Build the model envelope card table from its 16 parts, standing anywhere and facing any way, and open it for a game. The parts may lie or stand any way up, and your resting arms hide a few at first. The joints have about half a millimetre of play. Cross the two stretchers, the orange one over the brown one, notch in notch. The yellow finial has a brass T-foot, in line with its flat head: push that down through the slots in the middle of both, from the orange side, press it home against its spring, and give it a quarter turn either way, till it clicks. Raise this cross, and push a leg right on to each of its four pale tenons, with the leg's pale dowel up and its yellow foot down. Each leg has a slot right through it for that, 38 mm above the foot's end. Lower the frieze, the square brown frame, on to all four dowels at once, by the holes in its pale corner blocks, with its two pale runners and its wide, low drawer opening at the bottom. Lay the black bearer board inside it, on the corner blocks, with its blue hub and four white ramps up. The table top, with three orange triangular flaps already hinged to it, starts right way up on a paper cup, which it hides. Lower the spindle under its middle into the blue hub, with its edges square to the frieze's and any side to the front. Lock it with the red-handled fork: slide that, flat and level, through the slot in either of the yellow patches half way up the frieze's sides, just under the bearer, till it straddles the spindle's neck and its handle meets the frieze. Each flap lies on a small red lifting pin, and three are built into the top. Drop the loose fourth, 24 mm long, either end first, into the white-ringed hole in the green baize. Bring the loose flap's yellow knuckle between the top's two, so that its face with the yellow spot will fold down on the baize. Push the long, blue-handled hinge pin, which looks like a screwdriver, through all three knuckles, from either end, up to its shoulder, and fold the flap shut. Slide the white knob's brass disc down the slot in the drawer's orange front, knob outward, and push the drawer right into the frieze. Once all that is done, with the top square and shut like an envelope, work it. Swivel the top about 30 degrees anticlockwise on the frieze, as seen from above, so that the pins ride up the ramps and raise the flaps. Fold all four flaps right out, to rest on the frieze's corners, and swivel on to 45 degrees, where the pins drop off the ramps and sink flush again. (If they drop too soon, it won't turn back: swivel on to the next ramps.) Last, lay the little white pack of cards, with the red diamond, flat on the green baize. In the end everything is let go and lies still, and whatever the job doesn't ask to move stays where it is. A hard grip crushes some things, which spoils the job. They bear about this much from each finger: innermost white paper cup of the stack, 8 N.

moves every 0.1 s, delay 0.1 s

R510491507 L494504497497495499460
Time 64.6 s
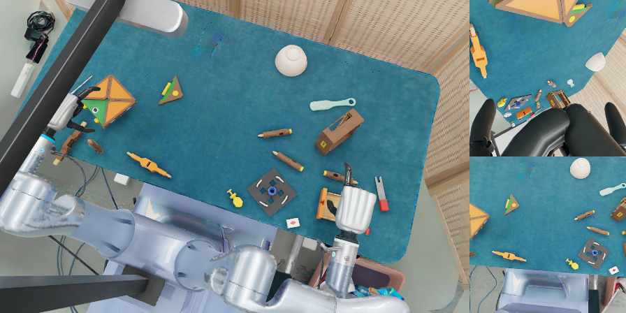C573 R569738303466560573525432568106e566682223 L400749361573566521521450584106e342682304

R519483515 L489508495493490497460
R522479518 L487510494492489496460
R521480518 L486511493493489497476
R523479519 L483513492493489497488
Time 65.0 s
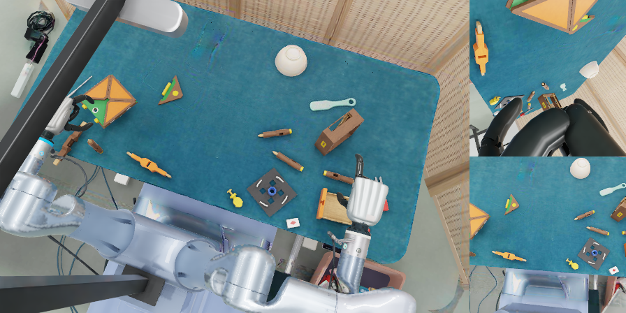C573 R577732309466560573526432568106e567676226 L395752359572565525508457590039e341683301

R523479518 L484512492493489496500
R523479518 L483512491493488497500
R524478519 L482513491493488496500
R523478518 L482513491494488496500
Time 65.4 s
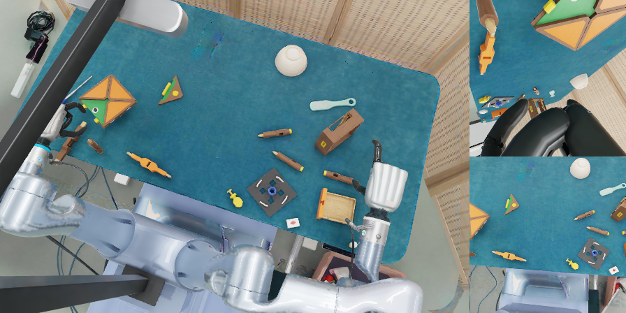C573 R586724316466560573527432568106e568668231 L388757356571564530491466594039e340685297

R523479518 L482513491494488497500
R524478519 L482513491494487496500
R523478519 L482513492495488497500
R523478518 L482513492495488497500
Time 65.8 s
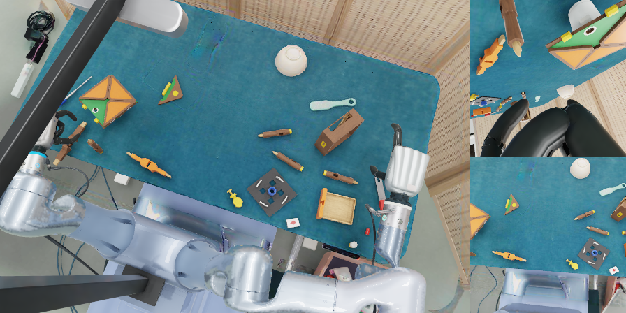C573 R595716323466560573526432568106e567663235 L381762352568564537474474593039e340688293

R524478519 L481514492495487496500
R523479518 L482513492496488496500
R513488510 L479516491495485496500
R504496503 L475520490494482496500
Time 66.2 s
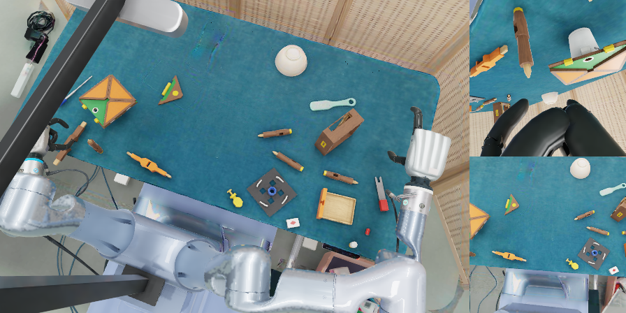C573 R603709328466560573526432568106e567660237 L373768349564563544456482588039e340692289

L474523489494481496500
L474524489495481496500
L475525490496480496500
L476526491496480496500
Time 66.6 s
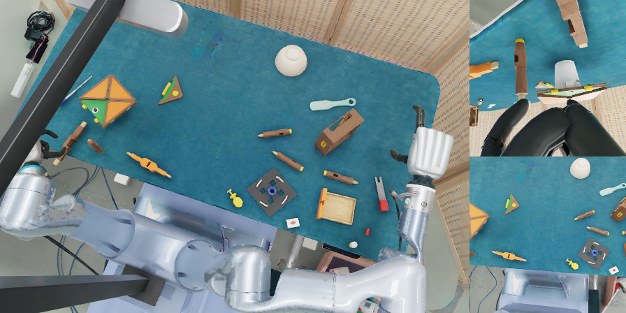C573 R603709328466560573526432568106e567660238 L363778345554564556433491574039e341698285

L479527493496481496500
L483524495497484498500
L488520497498487498500
L493517500499491498500
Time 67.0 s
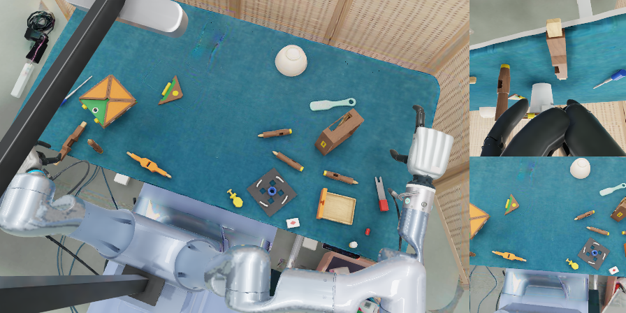C573 R603709329466560573526432568106e567660238 L356787342542564564418497557039e344706283

L497515502499494499500
L500513503499496499500
L500510503500497499500
L500508502500497500500
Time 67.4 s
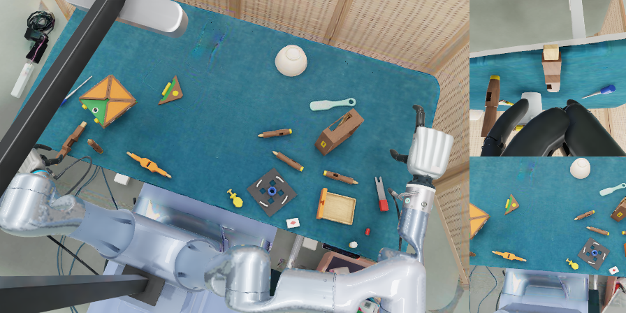C573 R603709329466560573525432568106e567660238 L354793343539565566414498552039e347710283

L500507501
L500507502500498500500
L499507502500497499500
L500506502
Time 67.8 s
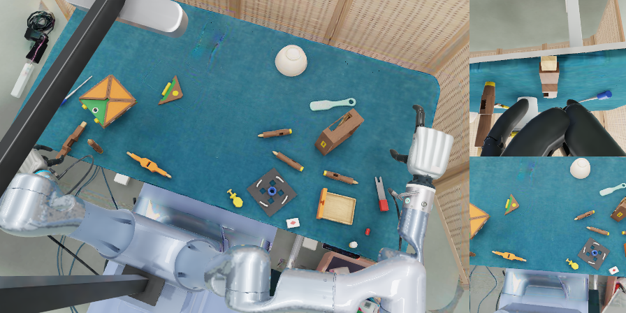C573 R603709329466560573525432568106e567660238 L354795344536565567413498549039e348713283

L500504501
hold
hold
hold
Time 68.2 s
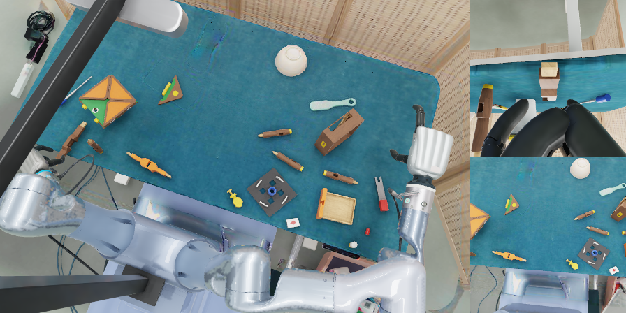C573 R603709329466560573525432568106e567660238 L354796344536564567412499548039e349714284

hold
L502506503
L502511505
L504512505
L502507503
L502506503
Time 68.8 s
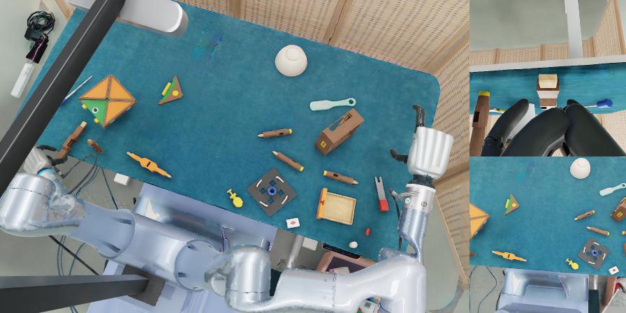C573 R603709329466560573525432568106e567660238 L355800345536564567412499548039e351716285

L501506503
L503507503
L502505502
L502505502
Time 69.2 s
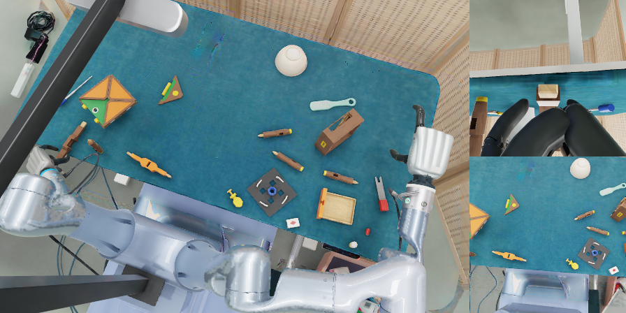C573 R603709329466560573525432568106e567660238 L355802346536564567412499548039e352718285

L501506503
L501504502
L501502501
hold
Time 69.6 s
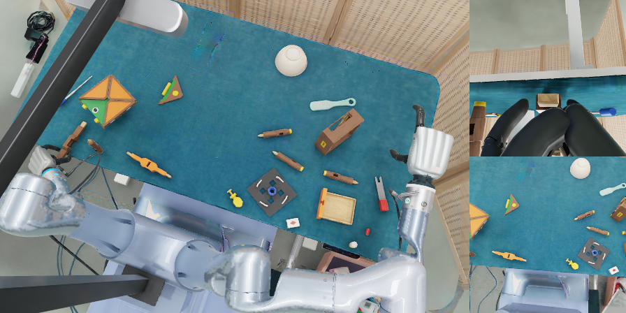C573 R603709329466560573525432568106e567660238 L356804347536564567412499548039e353719286

hold
hold
hold
L500500500499499500462
L500500500499499500462
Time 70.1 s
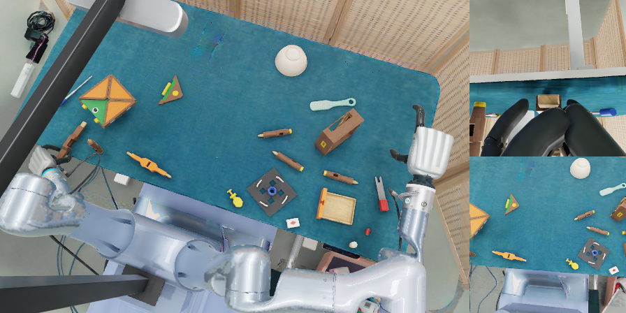C573 R603709329466560573525432568106e567660238 L356804347536565567412499548019e353719286

L500499500500500500485
L500499500500500500485
L500500500500500501485
L499500499
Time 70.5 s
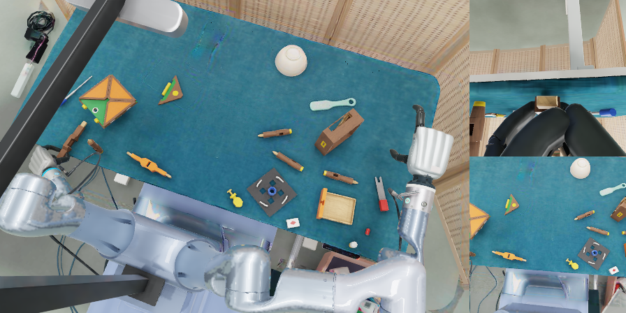C573 R603709329466560573525432568106e567660238 L356804347536565567412499548019e353719286

hold
hold
hold
R487504504498496500460 L500492500
R473508508496492500460 L500484500
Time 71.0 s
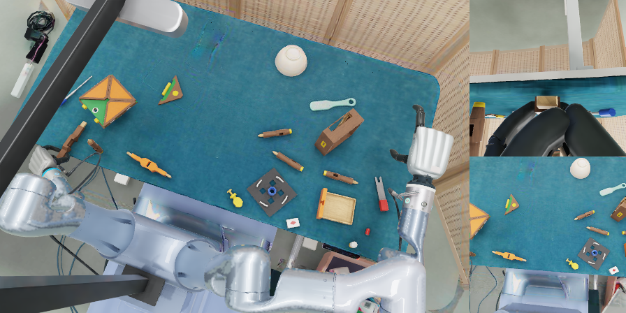C573 R601709329465561572524432569083e567659238 L356803347536565567412499548019e353719286

R465510510495490499460 L498480500
R480507506497494500468 L498488500
R480507506497495500480 L492485504500501498490
R473510507496494500500 L487479507500504496490
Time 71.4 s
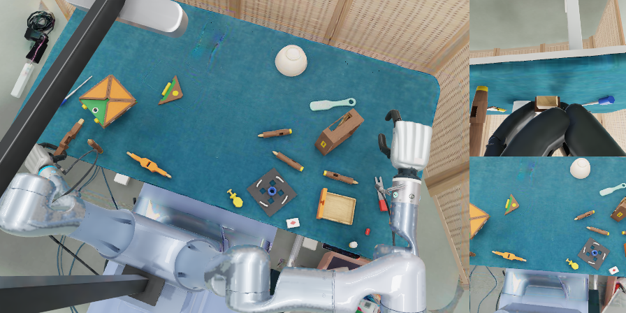C573 R591712333459564565516436575030e566658240 L356797348538565566413501549019e349713286

R464510509496491500500 L480473509500505497490
R478507505497495500500 L488483505500503498490
R479507506497495500500 L492482506500505496490
R472509508497494500500 L495478509499508493490
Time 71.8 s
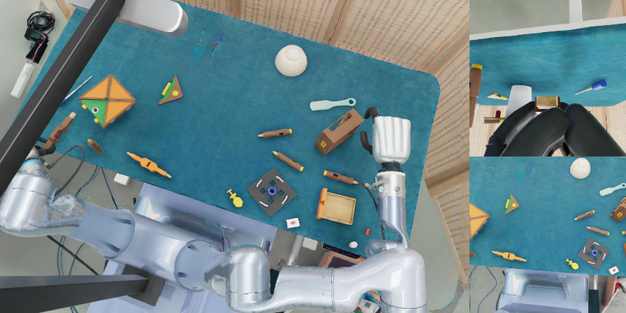C573 R580715336454567558509439579030e566657242 L352789350546562564416505554019e342700287

R465511510497492500500 L489472512499510493490
R477508506497495501500 L493482508499506496490
R477508506497495500500 L500485505498506496490
R472510507497494500500 L509482506498508492490
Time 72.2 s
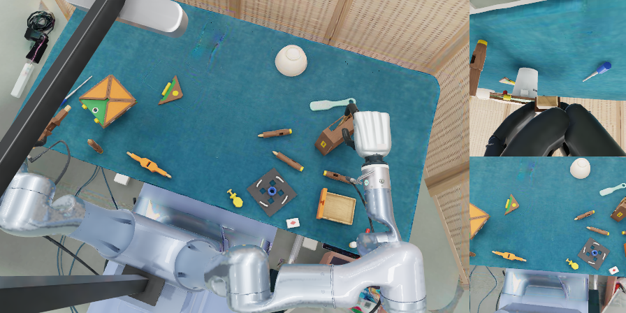C573 R570718339450570551502442581030e566656244 L350780354557558558423513562019e339683288

R465511510497493500500 L507477509499510493490
R477508506498496500500 L504485505499507496490
R476507507498496501500 L510487504498507496490
R472509509497495501500 L517484505497508493490
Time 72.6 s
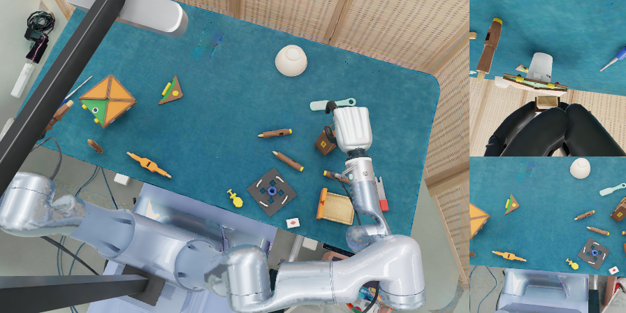C573 R559721342447572545496445583030e566657247 L353773356567554550431521570019e339671289

R464511511496493501500 L520480507498510492490
R477507507498495501500 L513487505499507496490
R476507507498496501500 L516489503497507496490
R472510509498495500500 L524486504496508494490
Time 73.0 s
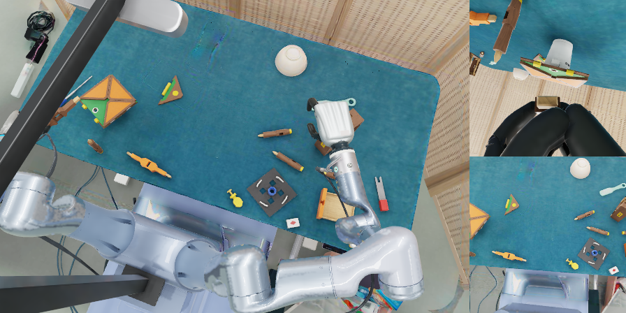C573 R549725346444574538490448585030e566658251 L360768358577549541441529575019e341663290

R463511511497493501500 L529482506497511493490
R477507507498496501500 L518489504498507495490
R476507507498496501500 L519491502497507497490
R472510509498496500500 L527489503496507495490
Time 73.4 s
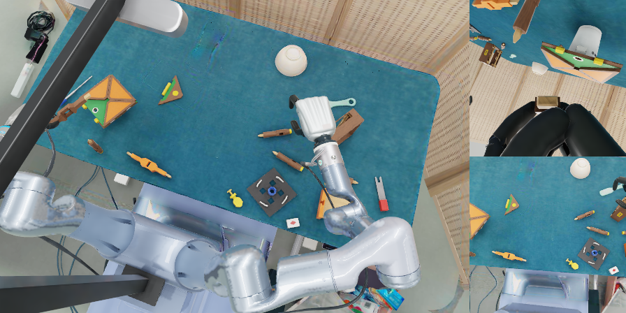C573 R539728349442575532484451586030e566660255 L369762359584544531452537580019e343656292

R463512511497494501500 L536485505496510493490
R476507507498496501500 L522491503497507496490
R477508508498497501500 L522493502497506497490
R472510510498497500500 L529491503495506495490
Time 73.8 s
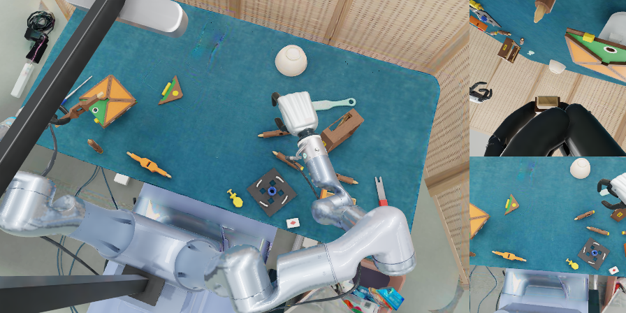C573 R529732353441576527479453586030e566663260 L380758360590540520463544582019e345652294

R463512511498495501500 L537488503495508494490
R475507507498496502500 L524492502497505497490
R476509507498497501500 L524494502497505497490
R473511511499497500500 L530493502495506496490
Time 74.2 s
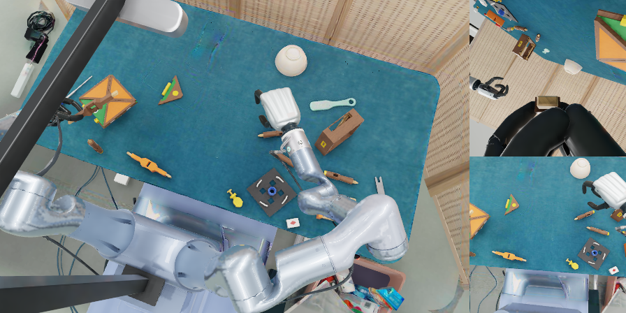C573 R518735357440577522475455586030e565667267 L391755360593535510472550582019e347649299

R464513511498496501500 L537491502495507495490
R477508508499497501500 L524494502497504497490
R481510507 L525496501496504497490
R483515509499499500500 L531496501495504497490
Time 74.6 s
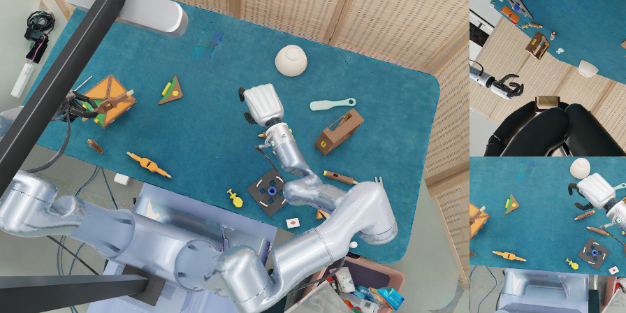C573 R508740360439577519472456585030e563671274 L403753361595530501481557580019e351648305

R477517509 L538494502495506496490
R485512506 L525496501497504498490
R493505502 L524496501496504498490
L531497501495504497490
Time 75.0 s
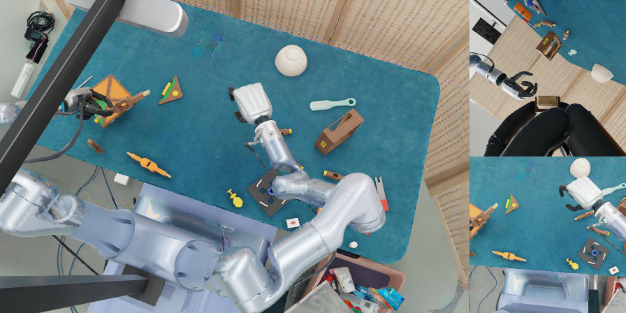C573 R502744363438577517471457585030e561676278 L415751361596527493488562578019e356646312

L538495502495505497490
L525497500496503498490
L525498501496504498490
L531500501495504498490
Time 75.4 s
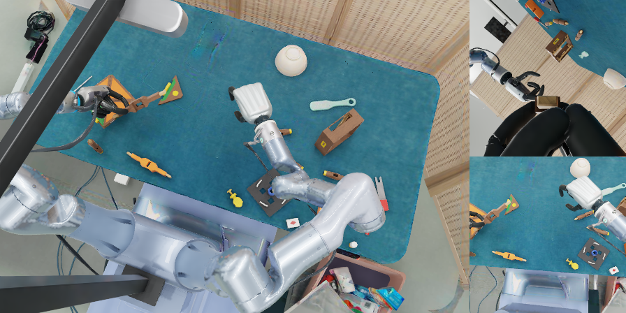C573 R502744363438576518471457585030e561676278 L426750361596523487494567574019e362645320

L540498500495505497490
L526498499497504498490
L526500500496503499490
L531501501495503499490
